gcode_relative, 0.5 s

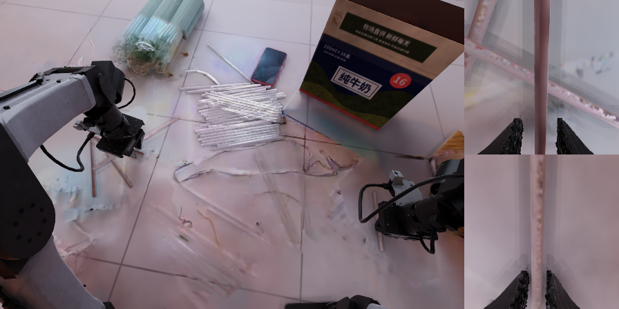R 181 -372 16, -1 0 -100, -18 -98 0, 15. L 394 239 23, -2 0 -100, 92 -38 -2, 26. Camera 119 -1 570, 43 -3 -90, -3 -100 2

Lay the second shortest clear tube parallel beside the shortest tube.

T1 G91 G1 X0.3 Y0.3 Z0.0 A0.2 B-0.1 C-0.1 S14.6
T2 G91 G1 X0.0 Y-1.3 Z1.1 A-0.1 B0.0 C0.0 S0.9
